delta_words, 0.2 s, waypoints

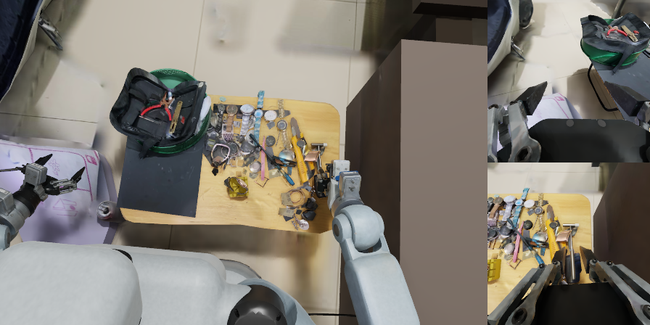R 237 1032 179, -2 83 56, 100 1 3, 29. L -492 1012 199, 29 61 74, 93 -1 -36, 101. Camera 1120, 0 98 19, 100 0 0

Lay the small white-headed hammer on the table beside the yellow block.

R down 45 away 15 tipaway 0 close 7
